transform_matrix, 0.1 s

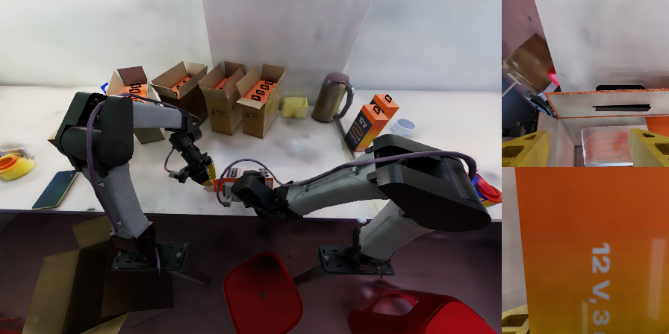R 232 19 67, 79 29 -53, 55 1 83, 49. L 236 152 75, -43 -55 -71, 84 3 -54, 53. Camera -105 5 579, 62 1 -78, 2 -100 0
right matrix: -0.250 0.553 0.795 0.232 0.956 0.012 0.293 0.019 0.153 0.833 -0.531 0.067; gripper: 0.049
left matrix: -0.321 0.843 -0.432 0.236 0.833 0.034 -0.552 0.152 -0.450 -0.538 -0.713 0.075; gripper: 0.053

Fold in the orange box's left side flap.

right gripper: 0.004
left matrix: -0.310 0.836 -0.453 0.218 0.847 0.027 -0.531 0.141 -0.432 -0.548 -0.716 0.085; gripper: 0.052
